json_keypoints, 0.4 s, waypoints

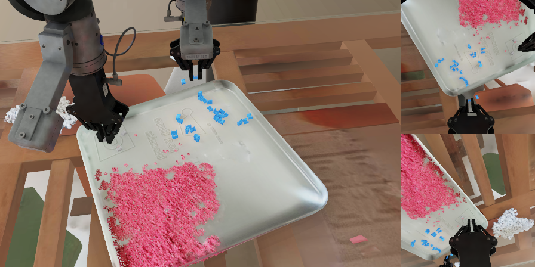R 494 -122 14, 0 0 -100, -5 -100 0, 6. L 306 -19 10, 0 0 -100, 26 -97 0, 8. Camera 828 114 432, -65 -16 -74, -22 98 -1
{"right": {"points": [494.2, -122.3, 133.8, 494.7, -109.2, 13.8, 493.3, -135.1, 13.8]}, "left": {"points": [306.0, -18.3, 130.0, 309.7, -32.0, 10.1, 302.4, -5.1, 10.0]}}

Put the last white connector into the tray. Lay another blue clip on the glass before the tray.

{"right": {"points": [494.4, -122.3, 133.3, 495.2, -102.8, 13.3, 493.0, -141.5, 13.3]}, "left": {"points": [306.0, -18.3, 130.0, 311.3, -38.2, 10.1, 300.7, 1.0, 10.0]}}
